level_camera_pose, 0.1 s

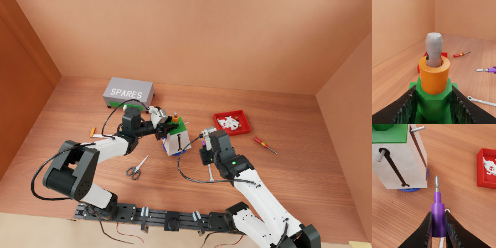R 101 743 379, -24 73 64, 93 -1 36, 14. L -33 713 481, 91 19 38, 38 2 -92, 34. Camera 920, 2 83 55, 100 -2 0
R525686345476573564593499536014 L492678370591519538538502408034

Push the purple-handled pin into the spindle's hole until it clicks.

R515668343469568566591500542000 L492678370591519538538502408027
